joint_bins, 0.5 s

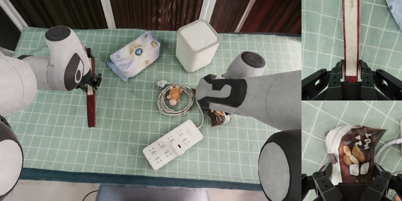R joints -6 25 3 -129 8 151 102, 526 -266 19, -5 10 -99, -38 92 11, 78. L joints 3 27 -4 -117 4 144 -56, 594 243 62, -1 1 -100, 14 -99 -1, 29. Camera 182 -33 863, 41 3 -91, 2 -100 -2

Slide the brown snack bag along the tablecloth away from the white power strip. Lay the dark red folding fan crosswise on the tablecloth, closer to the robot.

125 129 127 129 128 127 124 234 128 119 128 128 126 120 129 0
